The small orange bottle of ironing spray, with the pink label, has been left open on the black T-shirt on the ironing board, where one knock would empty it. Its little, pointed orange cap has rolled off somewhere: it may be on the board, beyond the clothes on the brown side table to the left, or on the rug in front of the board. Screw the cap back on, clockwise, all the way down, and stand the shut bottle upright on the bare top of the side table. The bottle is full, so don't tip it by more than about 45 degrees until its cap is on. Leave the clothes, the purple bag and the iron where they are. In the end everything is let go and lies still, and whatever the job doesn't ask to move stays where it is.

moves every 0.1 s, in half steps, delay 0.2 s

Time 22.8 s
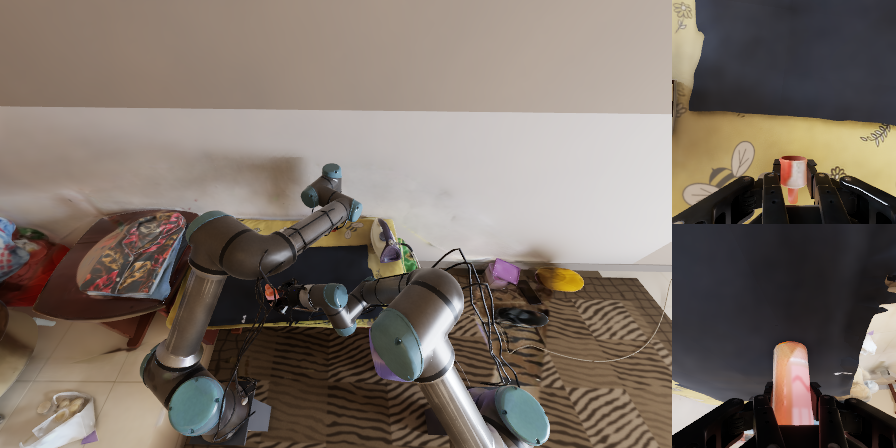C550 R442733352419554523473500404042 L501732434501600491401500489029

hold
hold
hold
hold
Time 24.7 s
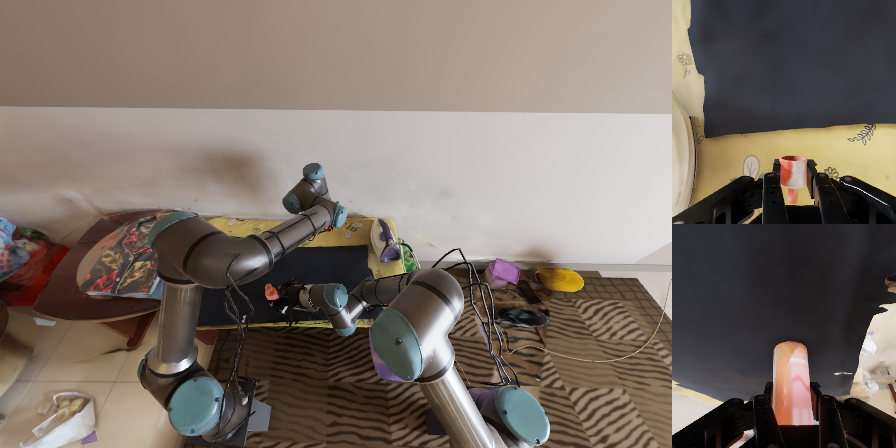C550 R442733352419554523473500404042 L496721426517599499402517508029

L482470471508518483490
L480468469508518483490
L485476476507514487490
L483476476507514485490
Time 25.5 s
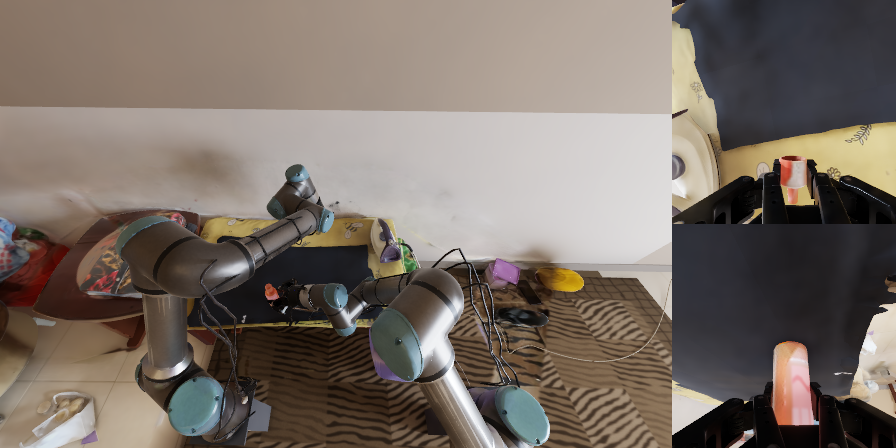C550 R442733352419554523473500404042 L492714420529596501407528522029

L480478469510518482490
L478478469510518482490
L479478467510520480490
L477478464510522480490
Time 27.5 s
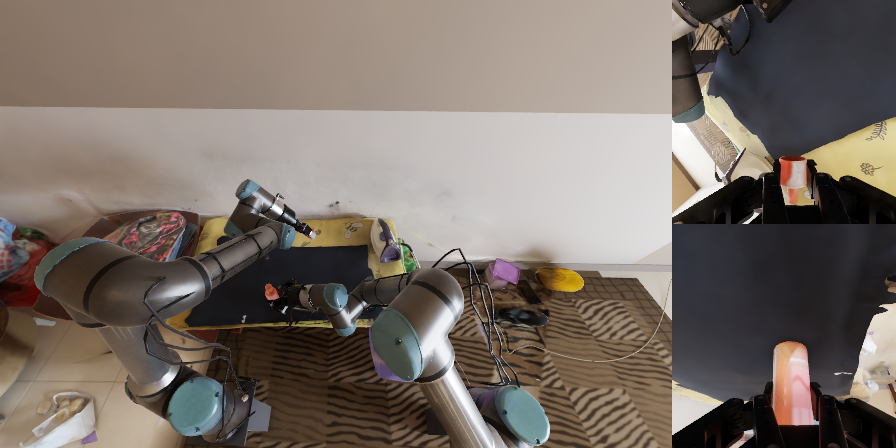C550 R442733352419554523473500404042 L480703401564577500440550562029

L473486462513522478490
L474486460513524478490
L474488460513522478490
L474488460511524478490
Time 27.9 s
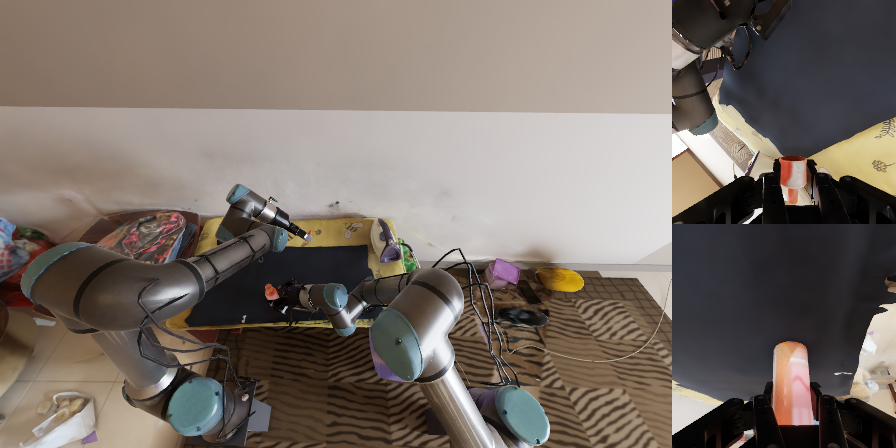C550 R442733352419554523473500404042 L477701397570571497451552570029

L474490460511524478490
L474490460511524476490
L474490460511524476490
L474490460511524476490
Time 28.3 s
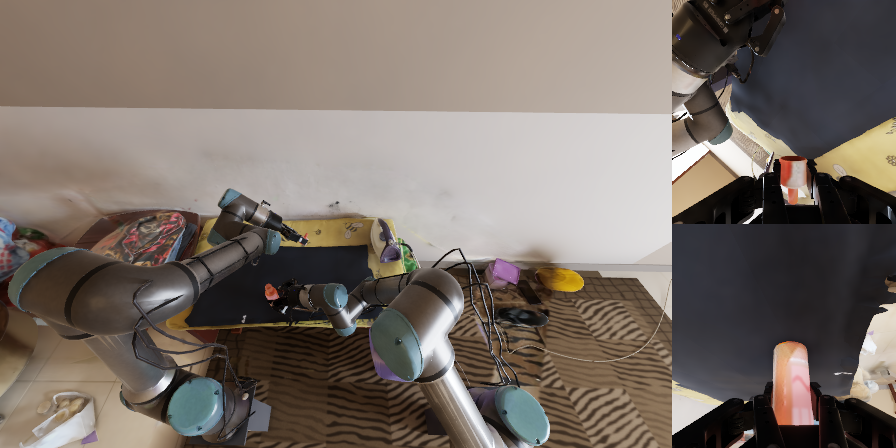C550 R442733352419554523473500404042 L474699392576564493463552577029

L474490460511524476490
L472490459511524478490
L474490460511522478490
L474490460511522478490
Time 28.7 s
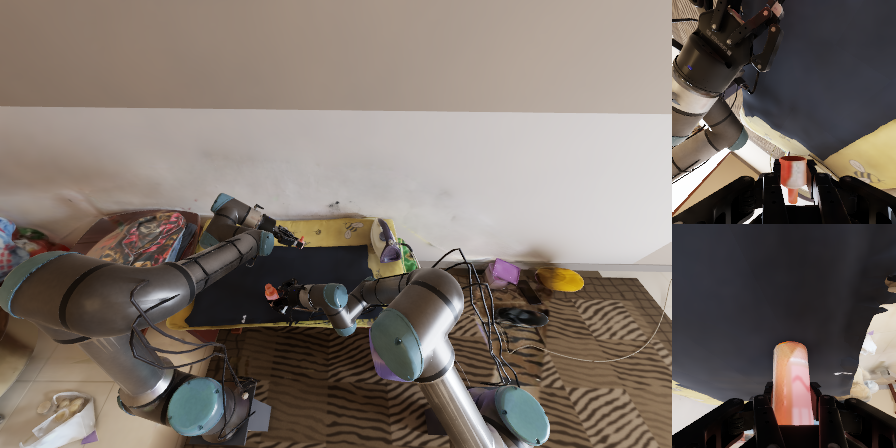C550 R442733352419554523473500404042 L471698387581557488476551583029

L474492460511522478490
L472492459511524476490
L474492460511522478490
L474492460511524478490
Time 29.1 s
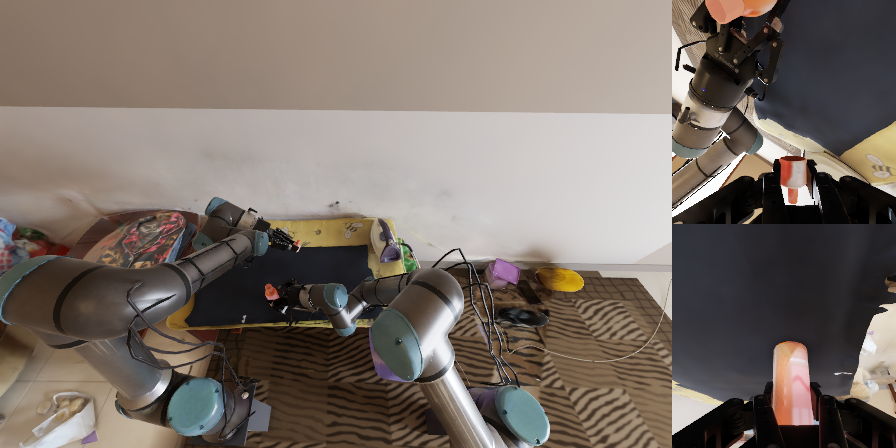C550 R442733352419554523473500404042 L467697382585550482489549587029

L473490462511522476490
L474492460511524476490
L473492462511522476490
L473494462511522476490
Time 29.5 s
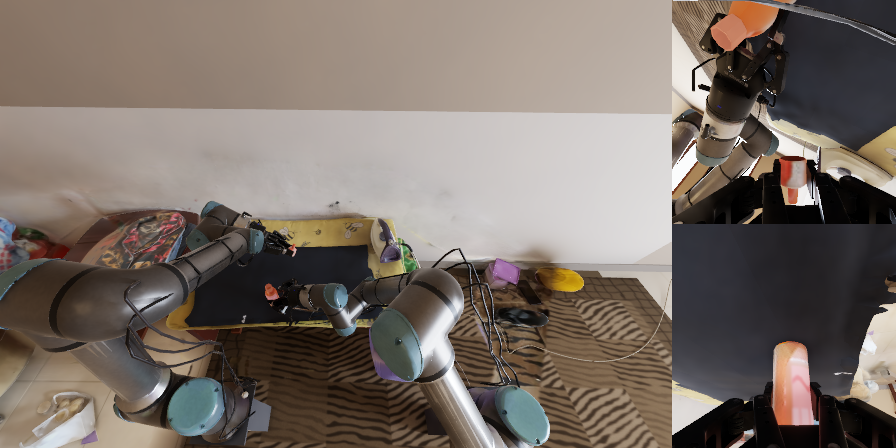C550 R442733352419554523473500404042 L464696377587543476503545589029

L473496462511522478490
L472496461511524476490
L473496462511522478490
L473498462511524478490
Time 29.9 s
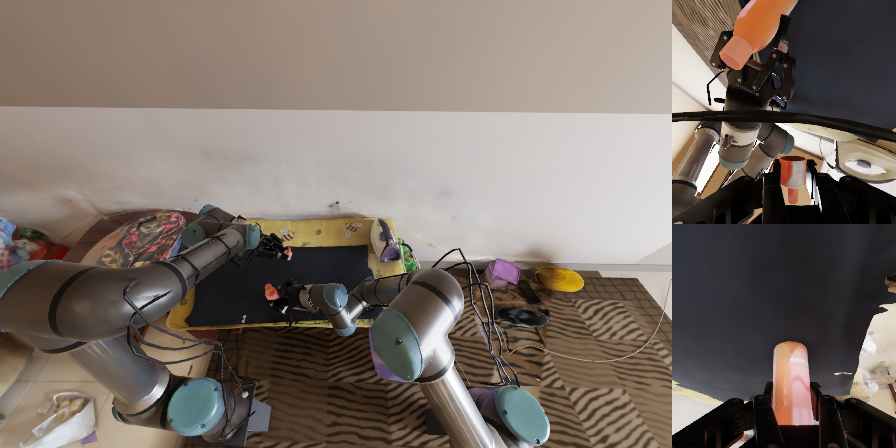C550 R442733352419554523473500404042 L461695372588536469515540591029

L474500460511524478490
L472500459511524476490
L472502461511524478490
L472502461511522478490
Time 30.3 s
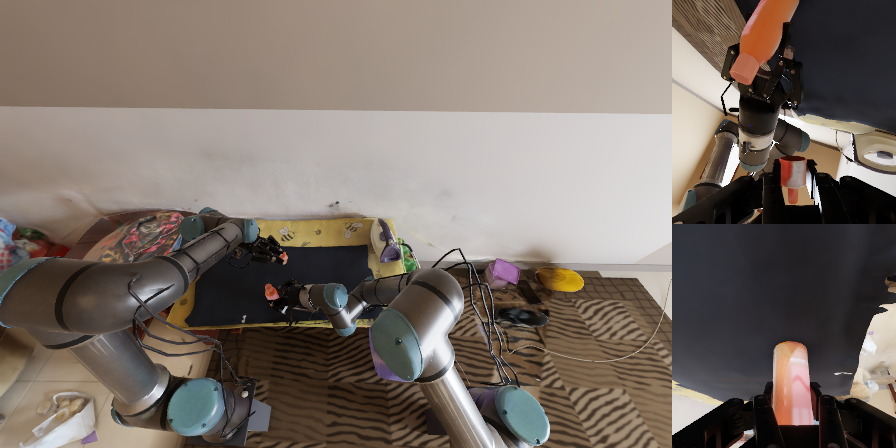C550 R442733352419554523473500404042 L458694368588529462528533590029

L472504461511522478490
L472506459511524478490
L472508461511524478490
L473510462511522478490
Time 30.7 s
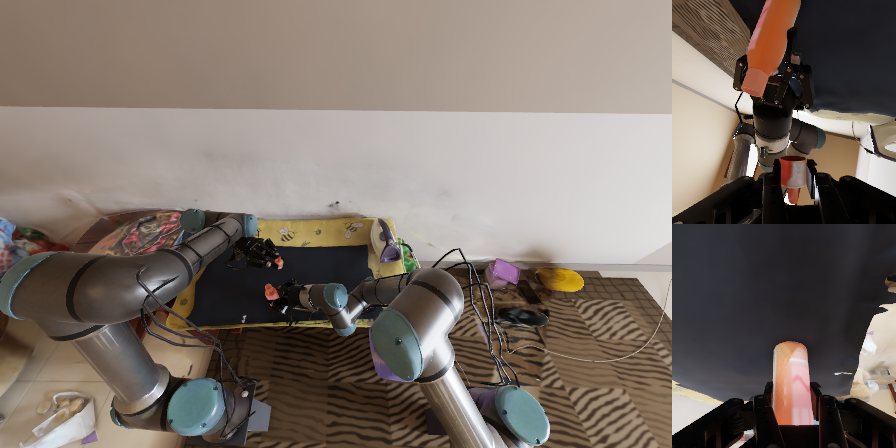C550 R442733352419554523473500404042 L455694363586523455539525588029

L475512466510520480490
L478514469508518481490
L480514471508516483490
L483512474507516485490
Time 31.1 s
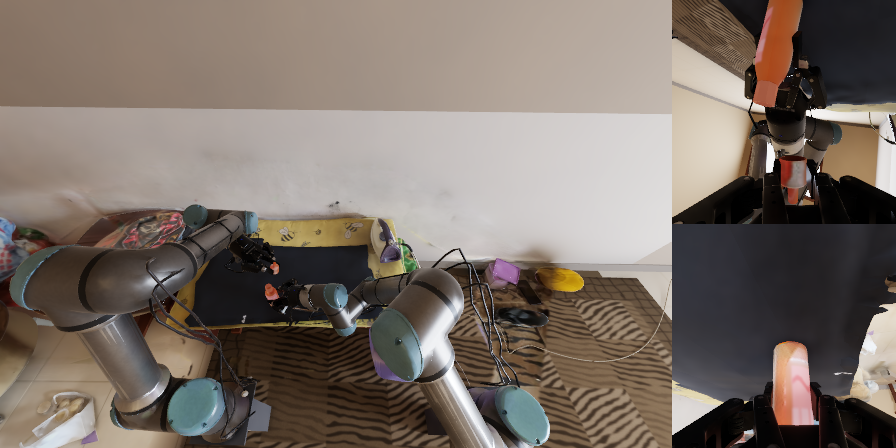C550 R442733352419554523473500404042 L451695358584518448549517585029

L485512476505514487490
L486510481504512489490
L487510483504510491490
L489510485504510491490
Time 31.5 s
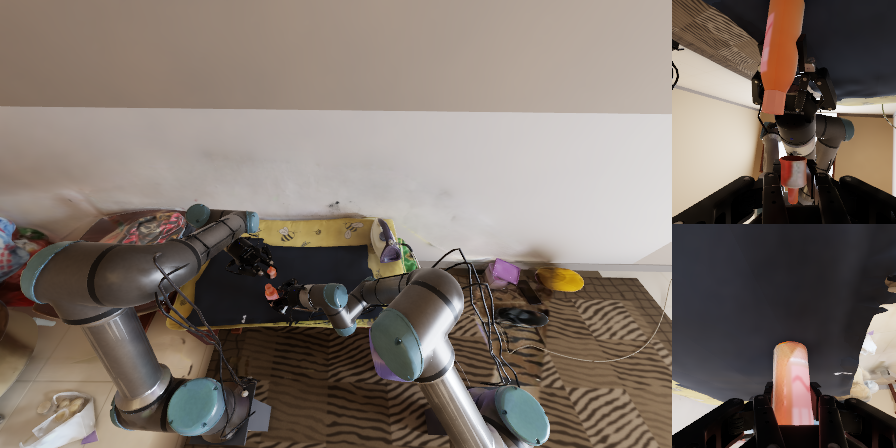C550 R442733352419554523473500404042 L449697355581514443555512582029

L489508485504508493490
L488508487504508493490
L490508488504508493490
L490508488501508494490
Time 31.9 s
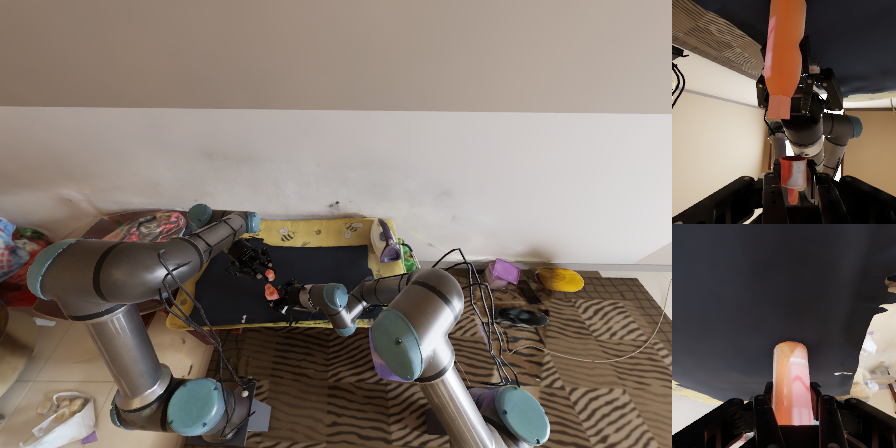C550 R442733352419554523473500404042 L448697353580513441559508580029

L492508490501506494490
L494506490501506494490
L493506492501504494490
L493506492501504496490
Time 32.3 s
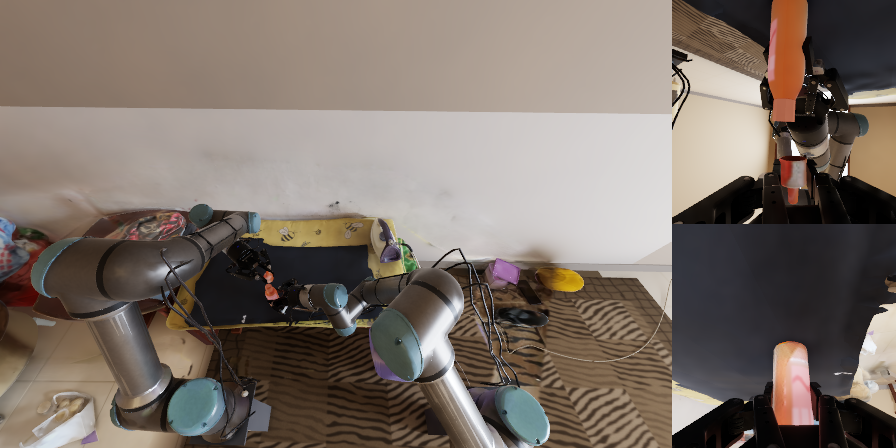C550 R442733352419554523473500404042 L447698352578511439561505579029

L495506493501504496490
L495506493
L495506493501504496490
L495506493501504496490
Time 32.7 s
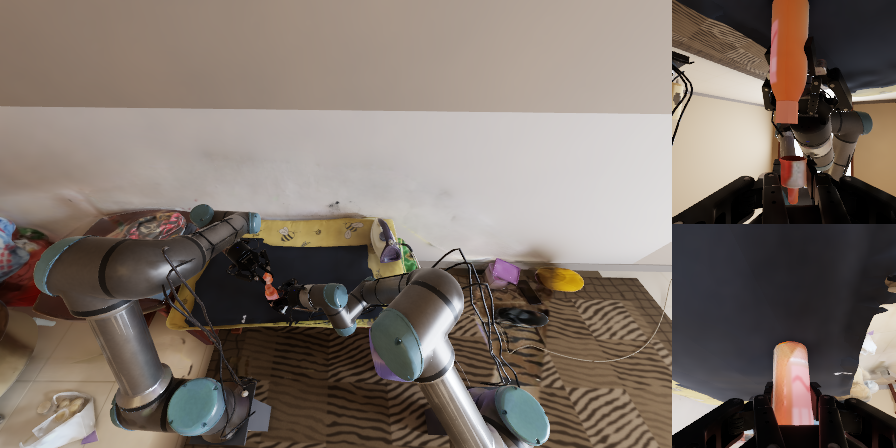C550 R442733352419554523473500404042 L447698351577510437563504578029

L495506493501504496490
L495506493501504496490
L495506495501504496490
L495506495503504497490
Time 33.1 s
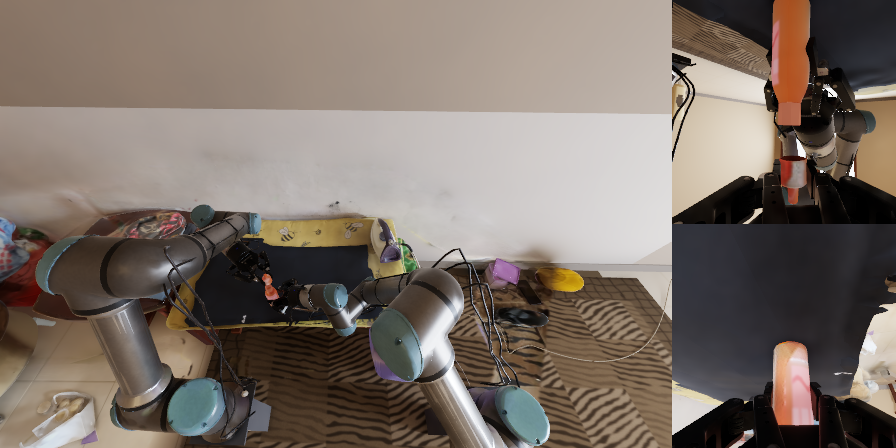C550 R442733352419554523473500404042 L446699350576509436564502577029

L495504495
L497504495
L497504497
hold
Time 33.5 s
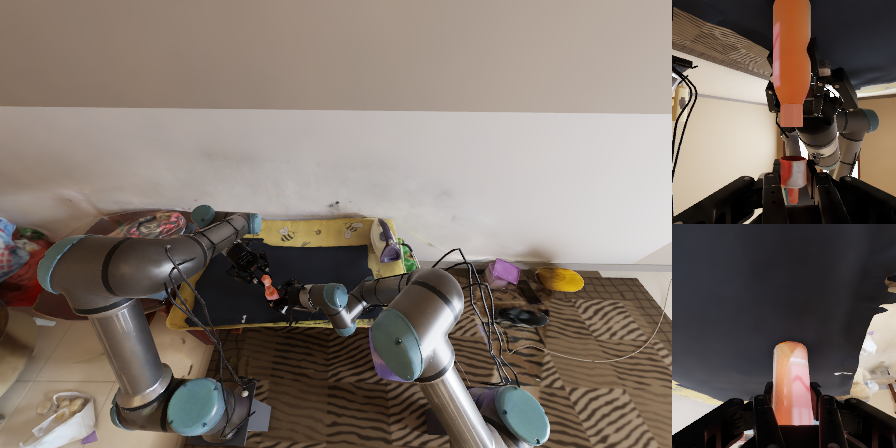C550 R442733352419554523473500404042 L445699350576509435565500576029

hold
L498512500
L498522500
L498528500
L496532501
L496532501
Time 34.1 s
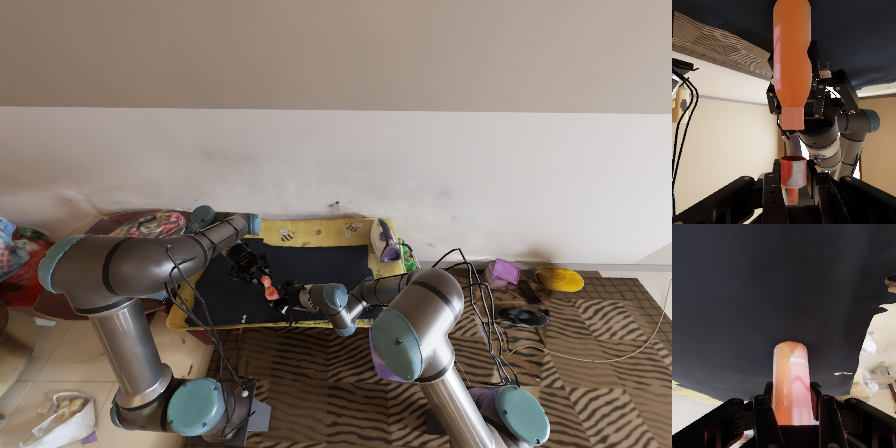C550 R442733352419554523473500404042 L445701350575509435565500576029

L498526502
L498526502
L498524500
L498522500
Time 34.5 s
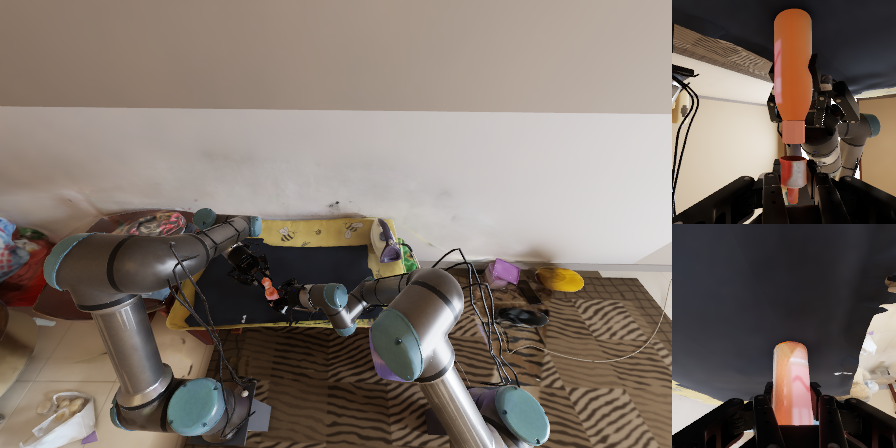C550 R442733352419554523473500404042 L445704350575509435565500576029

L498522500
L498518500
L500516500
L500516500
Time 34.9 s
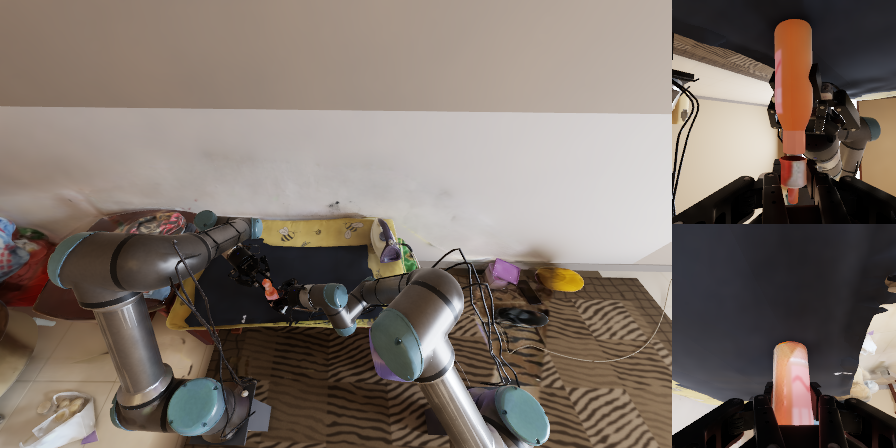C550 R442733352419554523473500404042 L445707350575509435565500576029

L500514500
L500514500
L500512500
L500512500
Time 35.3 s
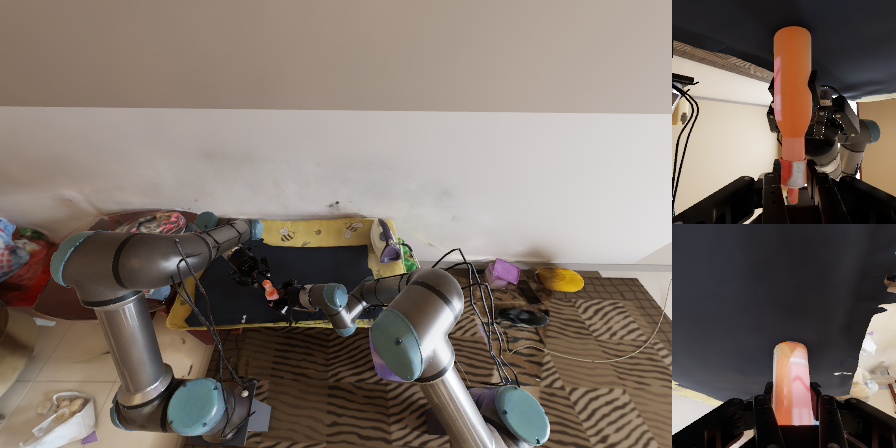C550 R442733351419554523473500404042 L445708350576509435565500576029

L500510500
L500510500
L500510500
L500510500
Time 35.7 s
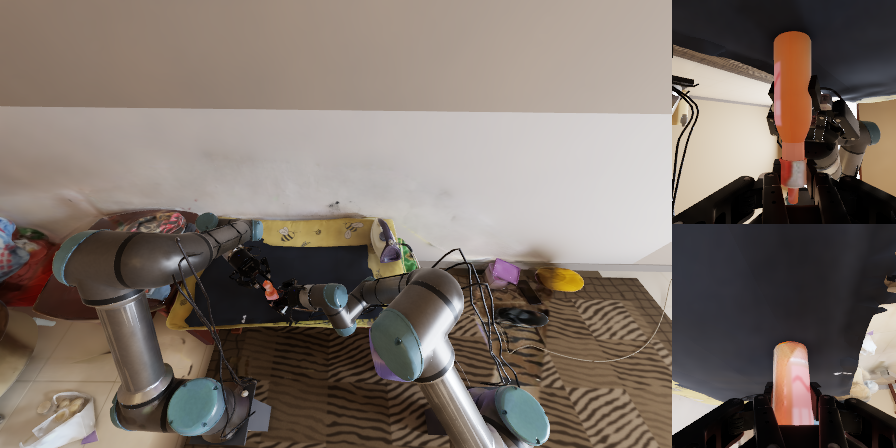C550 R442733351419554523473500404042 L445709350576509435565500576029

L500510500
L500510498
L500510498
L500508498
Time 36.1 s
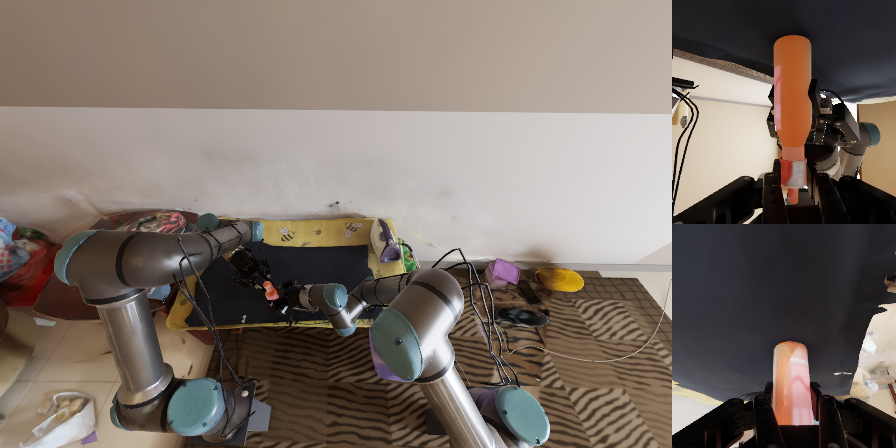C550 R442733351419554523473500404042 L445710350576509435565500576029

L500508500
L500508500
L500506500498502500519
L500504500498502500519
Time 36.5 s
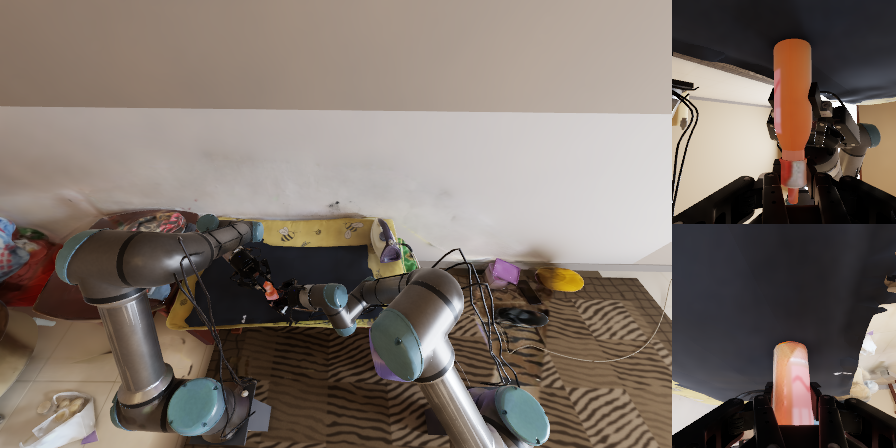C550 R442733351419554523473500404042 L445711350576509435565500576029

L498504500498502500519
L498502500498502500519
L500502500500500500514
hold
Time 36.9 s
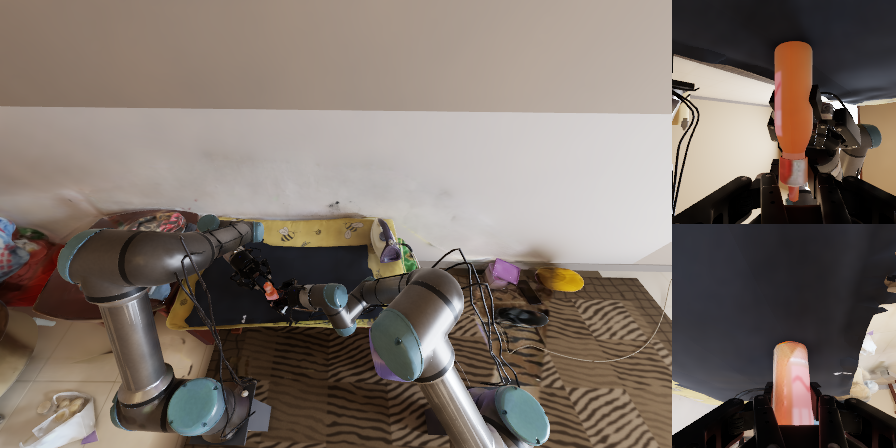C550 R442733351419554523473500404042 L444712350575509435566500575048

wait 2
L500500500510500512500
L500500500520500523500
L500500500529500535500
L500500500536500542500
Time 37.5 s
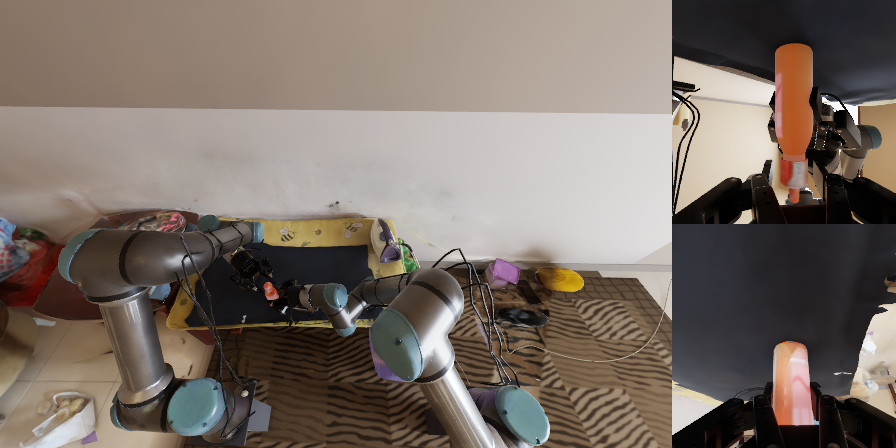C550 R442733352419554523473500404042 L444712350575511435566500575048

L500500500539500545500
L500500502543500548500
L500500502543500548500
L497500503543500548500
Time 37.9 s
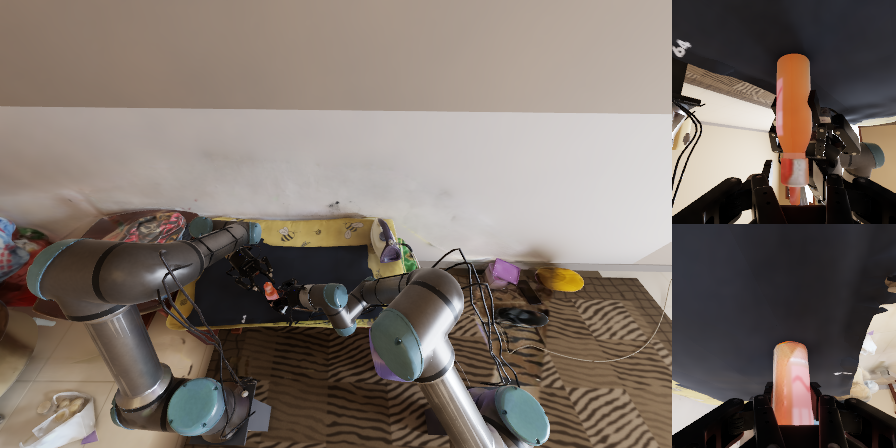C550 R442733352419554523473500404042 L444713350571534438566501575048

L497500503543498548500
L497500503543498548500
L497500503543498548500
L497500503543498548500
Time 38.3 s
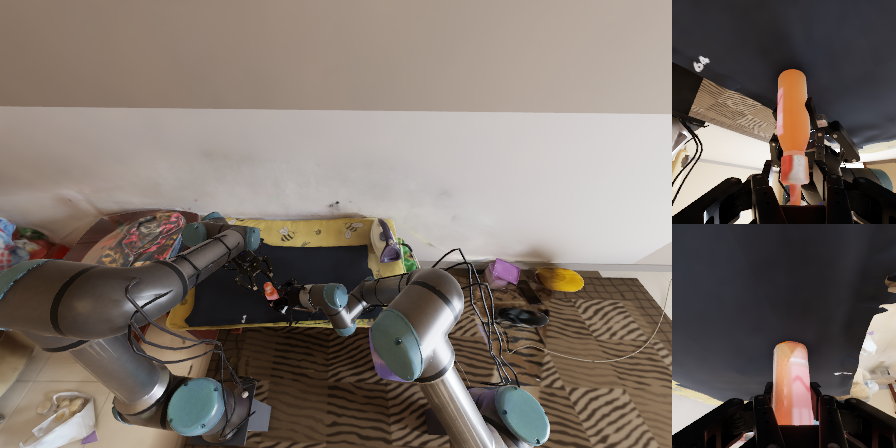C550 R442733352419554523473500404042 L444713350561558446566501575048

L497500505545500549500
L497500505545500549500
L497498505545500549500
L497498505543500548500
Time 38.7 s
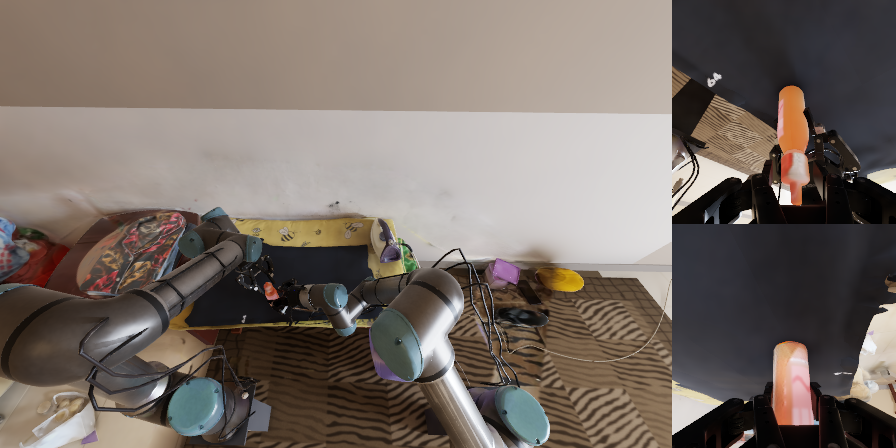C550 R442733352419554523473500404042 L444713350547577458566501575048

L497498505543498548500
L497498505543498548500
L495498505543498548500
L495496505543500546500
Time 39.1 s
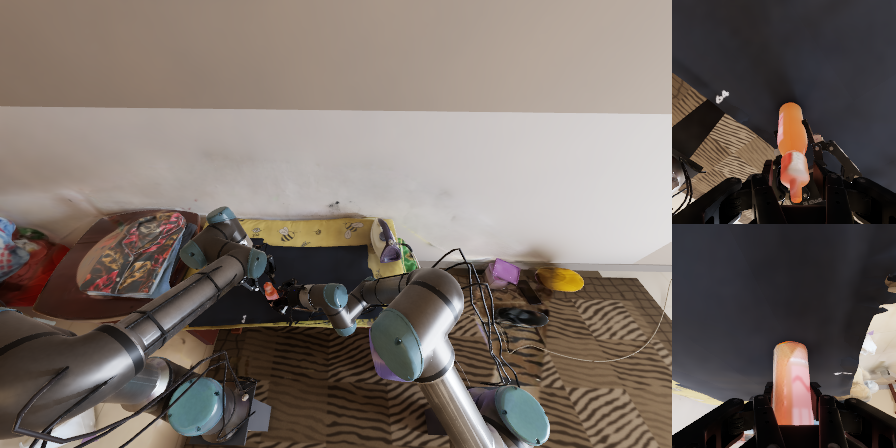C550 R442733352419554523473500404042 L444713350529592473566501575048

L495496505543500546500
L497496505545500547500
L497496505533500536500
L499496504524500523500
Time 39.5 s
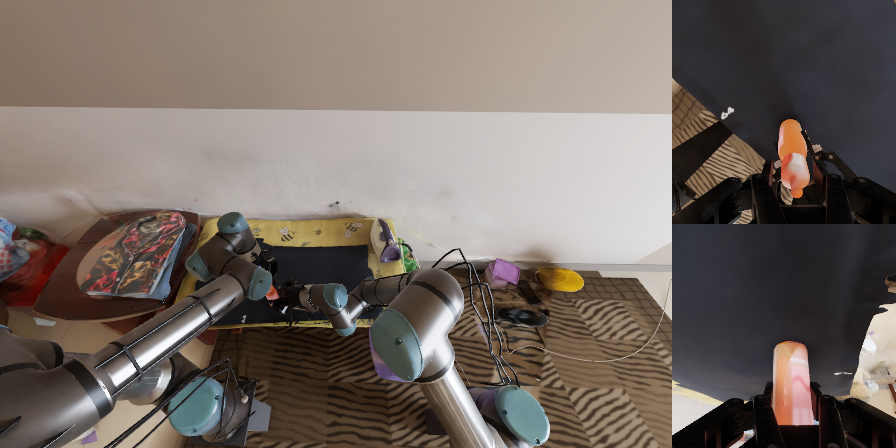C550 R442733352419554523473500404042 L443713351510599490566501575048

L499496504514500513500
L500498502507500508500
hold
hold
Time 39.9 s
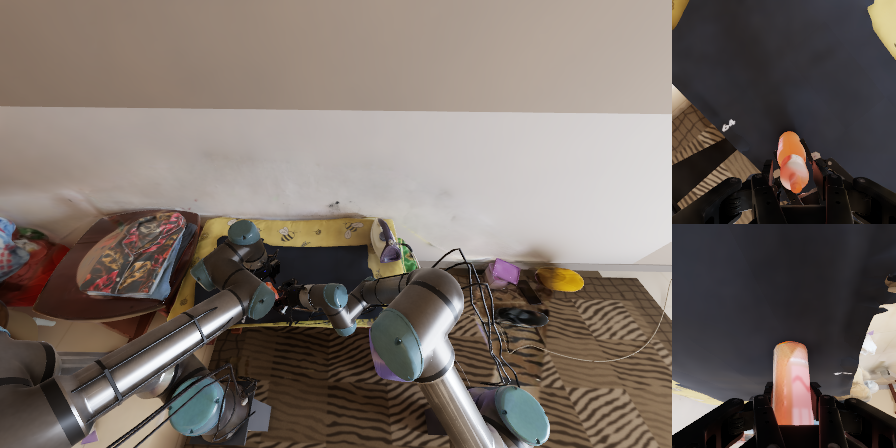C550 R442733352419554523473500404042 L443713351500600499565500576048

hold
hold
hold
hold
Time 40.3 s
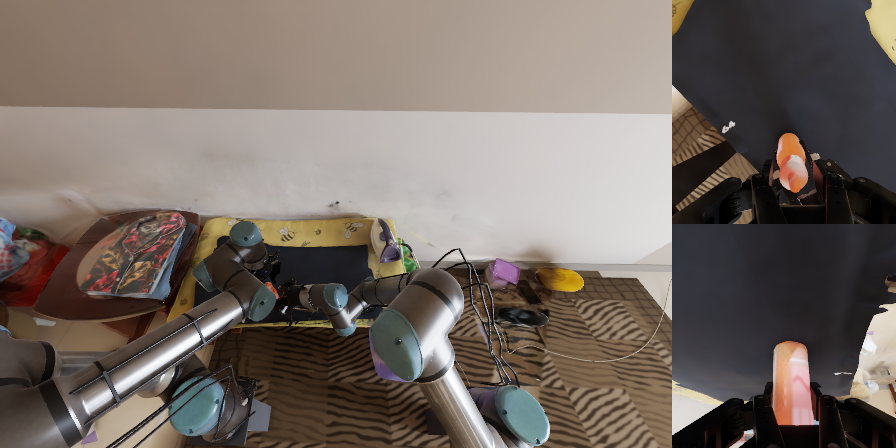C550 R442733352419554523473500404042 L443713351499600500565501576048

L500500498500496498500
L502500498500494498500
L502500498500494498500
L504500499500496498460
L502500500500498500460
L502500500500502500460
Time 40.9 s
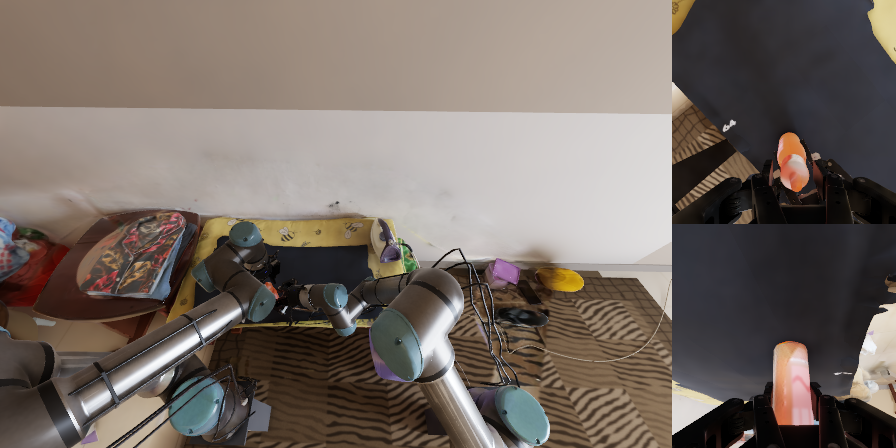C550 R442733352419554523473500404042 L443713351500600500564500577048

hold
L502500500500504500466
L500500500500504500470
L500500500500516500470
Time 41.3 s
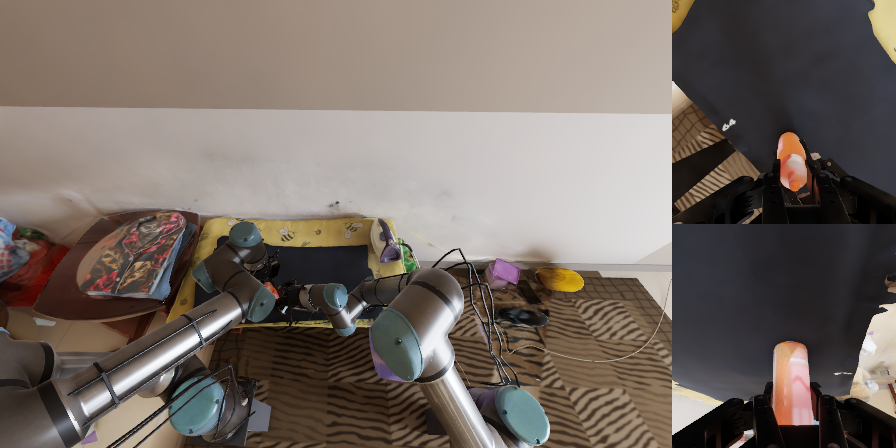C550 R442733352419554523473500404042 L443713351500600500564500577030

L500502500500526500470
L500504500500542500490
L500506500500554500490
L500508500500562500490
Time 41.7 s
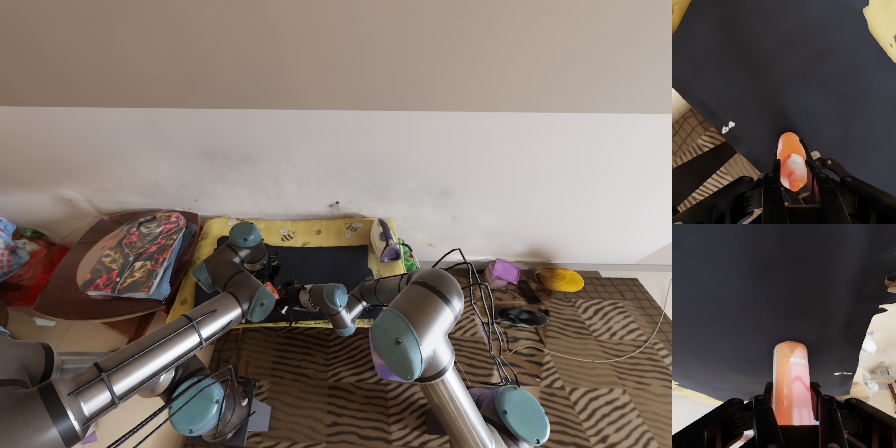C550 R442733352419555523473500404042 L443713351500600500570500572030

L500508500500566500490
L500508500500568500490
L500508500500570500490
L500506498500570500490
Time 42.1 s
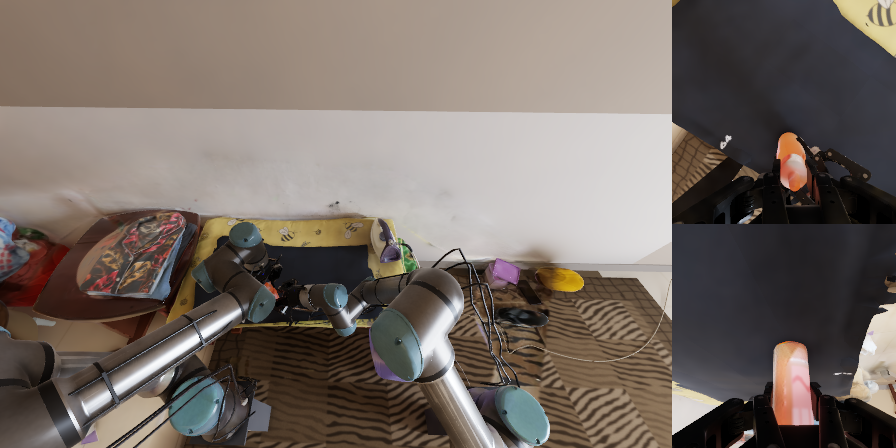C550 R442733352419555523473500404042 L443714351500600500586500551030

L500506498500570502490
L500504498500570502490
L500504500500570502490
L500502500500600500490
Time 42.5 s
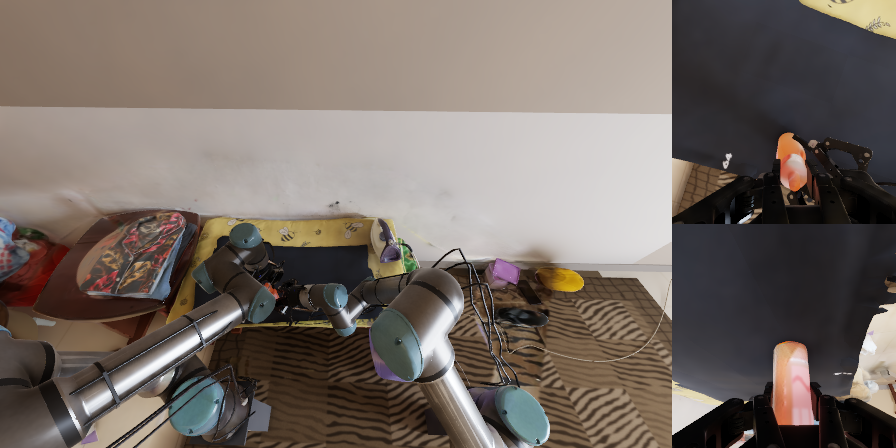C550 R442733352419554523473500404042 L443714351500600500597500524030

L500502500498630500490
L500502500498658500490
L500502500498676500490
L498502500500672500490
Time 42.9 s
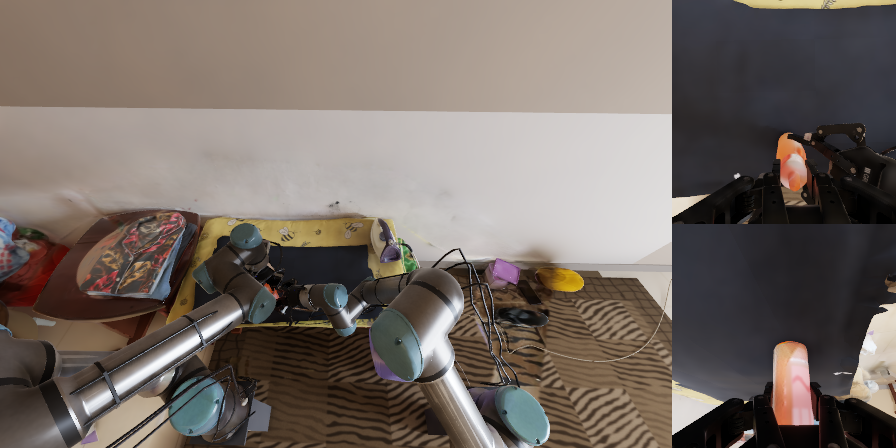C550 R442733352419554523473500404042 L443714351500600500598501480030

L498500500500666500490
L498500500500658500490
L498500498500648500490
L498500500500608500490
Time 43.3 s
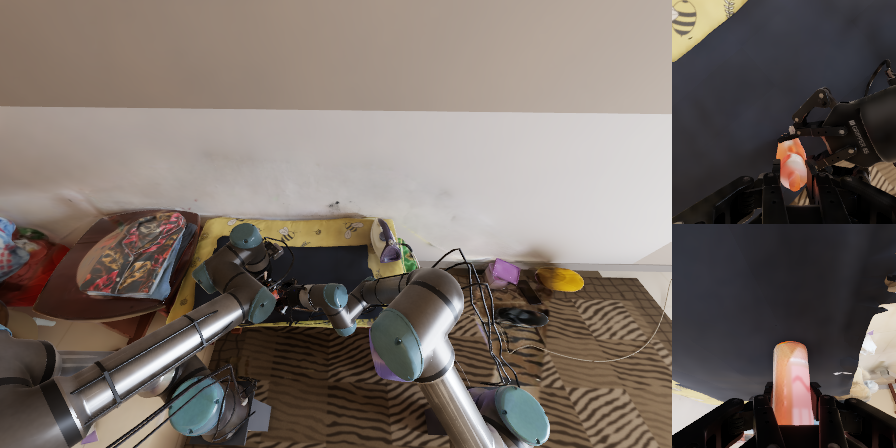C550 R442733352419554523473500404042 L443714351500600500562500421030

L500500500500572500490
L500500500500540500490
L500500500500520500490
L500500500500508500490
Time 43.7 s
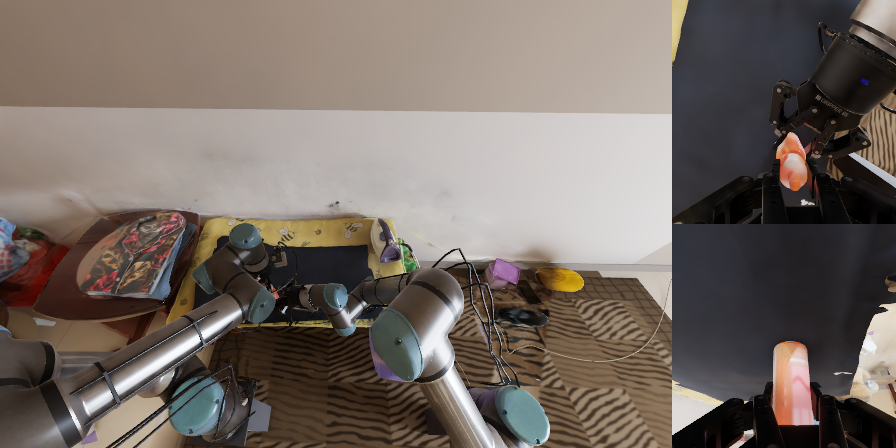C550 R442733352419554523473500404042 L443714351500600500523500403031

hold
hold
hold
hold
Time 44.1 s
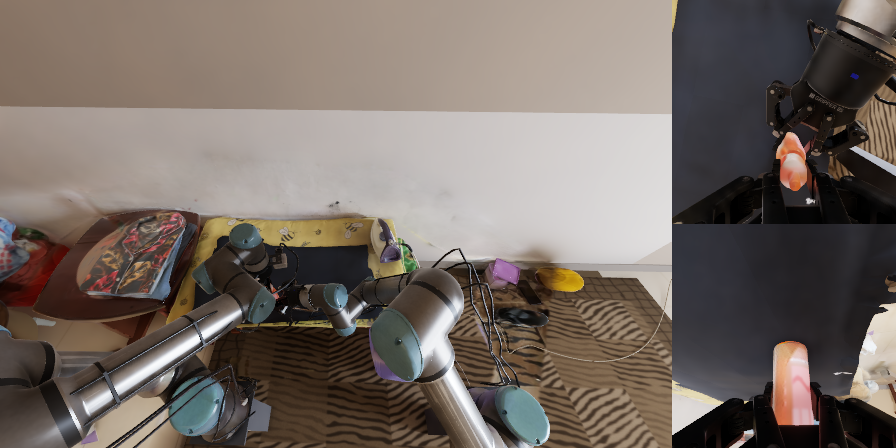C550 R442733352419554523473500404042 L443714351500600500519500402030

R500500500500500500540
R500498500500500500540
R500500500500500500540
R500500500500500500540
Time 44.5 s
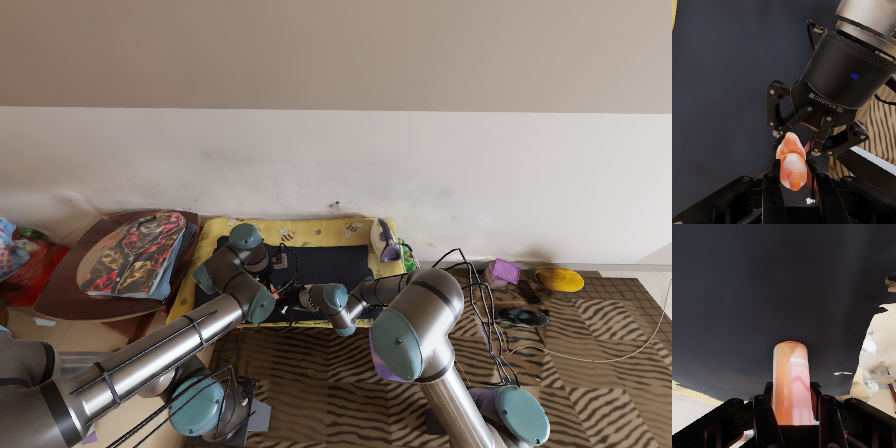C550 R442733352419554523473500404042 L443714351500600500519500402030

R500500500500500500540
R500498500500500500531
R500498500500500500517
R500498500500500500505
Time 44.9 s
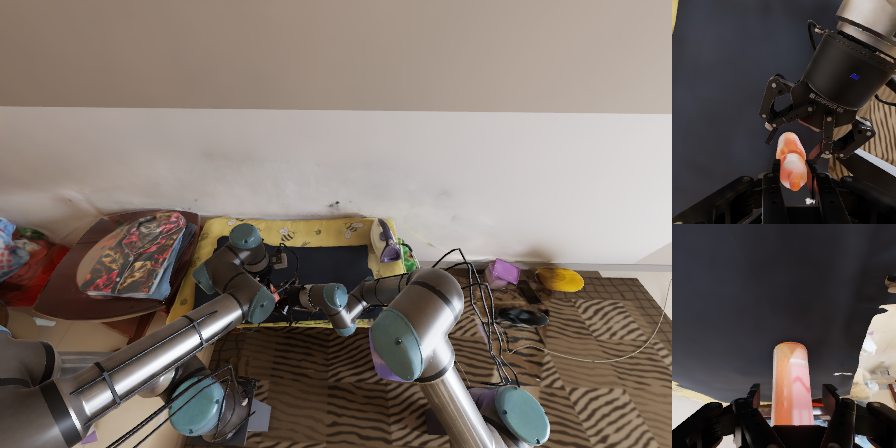C550 R442733352419555523473500404082 L443714351500600500520500402030

R500498500500500500506
hold
L498488500
L496476499
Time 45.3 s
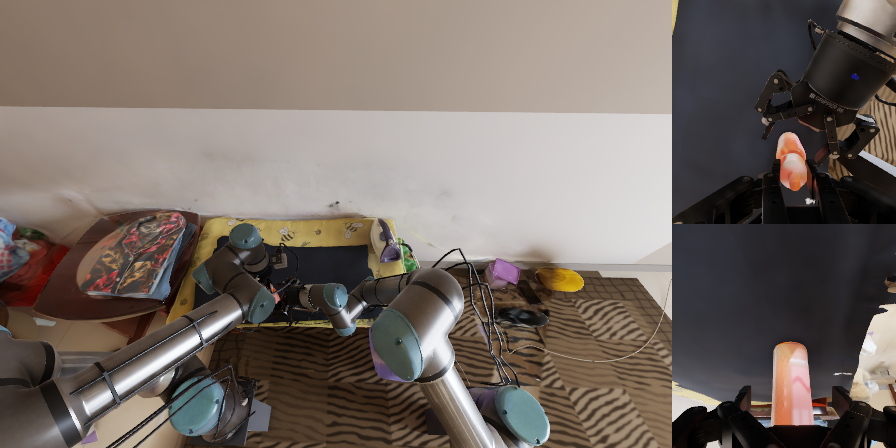C550 R442733352419555523473500404088 L443714351500600500520500402030

L494466499
L494456501
L494452501
L496458501
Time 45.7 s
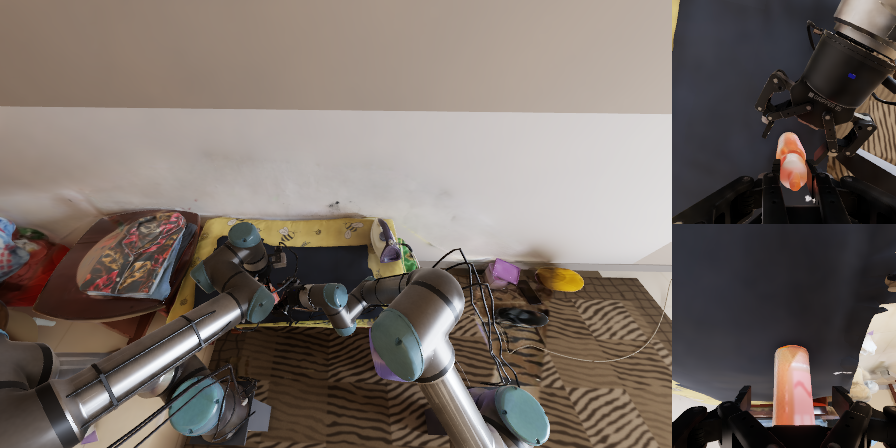C550 R442733352419555523473500404088 L443712351500600500519500402030

L487462501500496500490
L478466499500492500490
L469468500500490500490
L464470498500488500490
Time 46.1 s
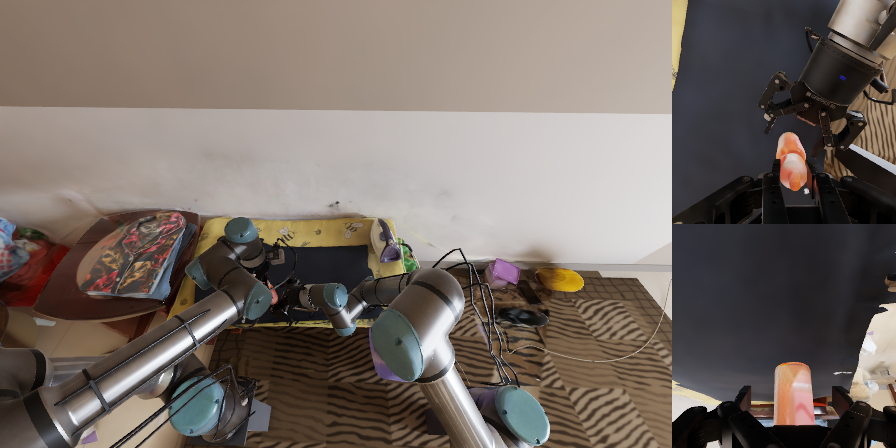C550 R442733352419555523473500404088 L441707351500600500520500402030

L461470500500488500490
L461470500500486500490
L459470499500486500490
L464472498500488500490
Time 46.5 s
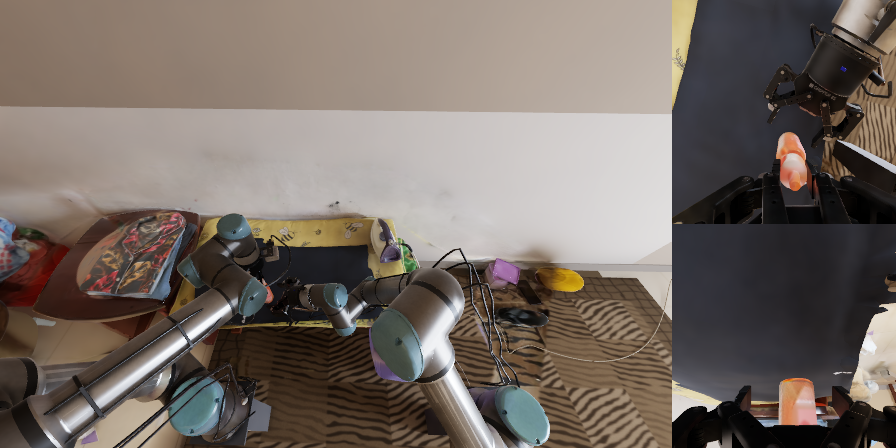C550 R442733352419555523473500404088 L437704351500600500525500403030

L461476500500488500490
L461478500500488500490
L459478499500486500490
L457480499502486500490
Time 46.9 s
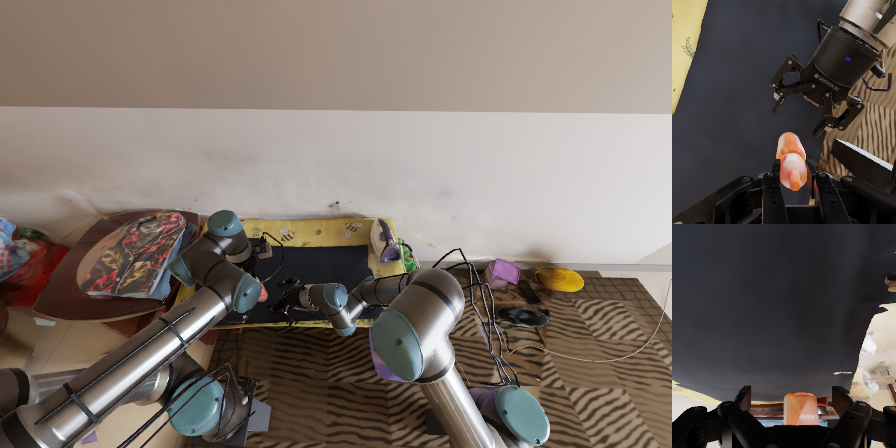C550 R442733352419555523473500404088 L432701351499600500530500405030

L455480499502484500490
L453480498502484500490
L453480498500484500490
L455480499500486500490
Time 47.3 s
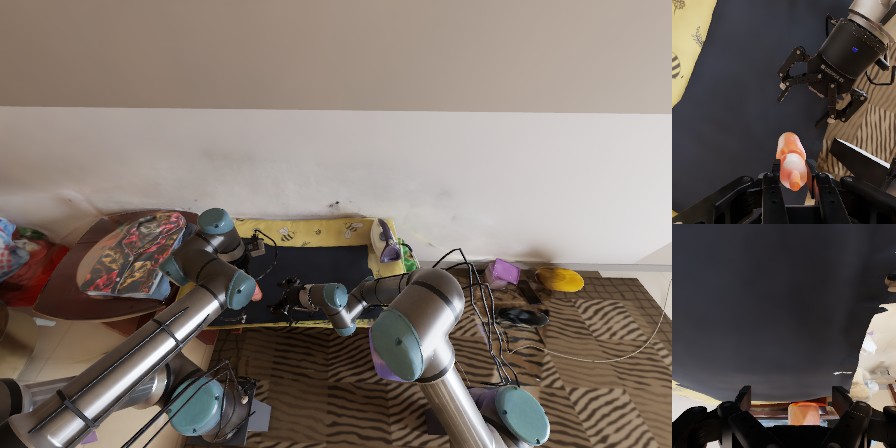C550 R442733352419555523473500404088 L427699350499600500535500406030

L455480499500486500490
L455480499500486500490
L453480498500486500490
L453480500500484500490
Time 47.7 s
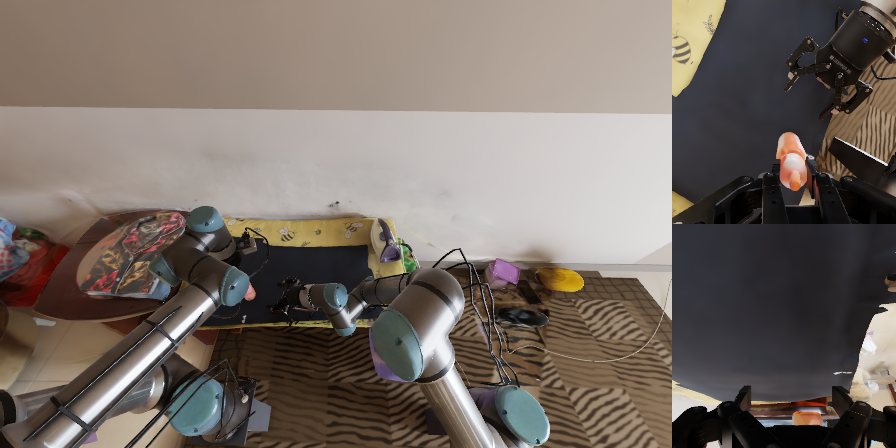C550 R442733352419555523473500404088 L422696350499600500541500409030

L453480500500484500490
L453480500500484500490
L453480498500484498490
L455480499500486498490
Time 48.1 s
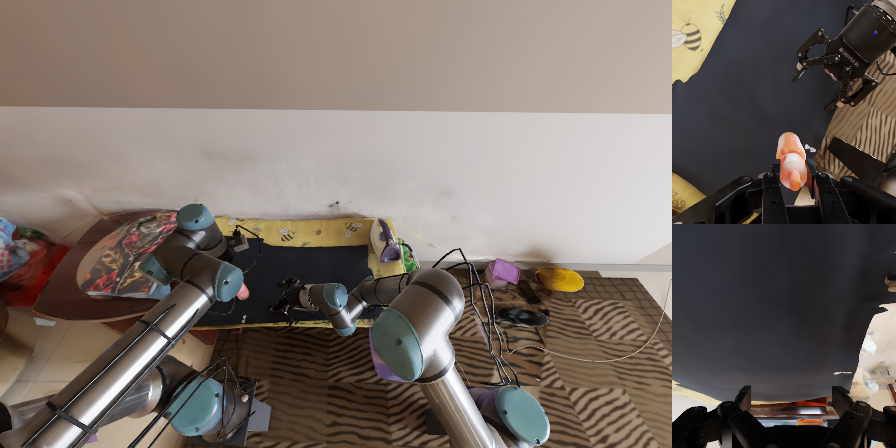C550 R442733352419555523473500404088 L416694350499600500547500412030

L455480499502486498490
L455480499502486500490
L455480499502486500490
L453480498500484500490
